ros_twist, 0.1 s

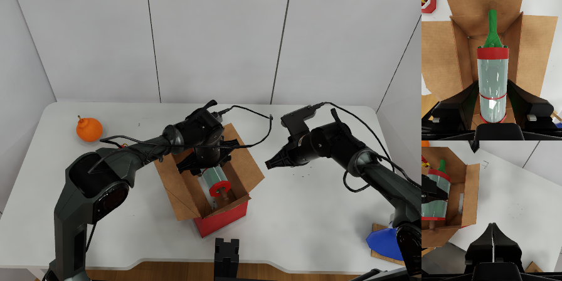R 316 -170 211, 41 21 -88, 46 -89 0, 0. L 317 23 160, 20 -4 -98, 40 -91 12, 56. Camera -235 9 980, 62 1 -79, 2 -100 0

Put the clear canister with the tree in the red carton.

right_twist: {linear: {x: 0.000, y: 0.000, z: 0.000}, angular: {x: 0.00, y: 0.00, z: 0.00}}
right_gripper: {position: 0.000}
left_twist: {linear: {x: 0.015, y: 0.003, z: -0.040}, angular: {x: 0.14, y: 0.08, z: 0.00}}
left_gripper: {position: 0.014}
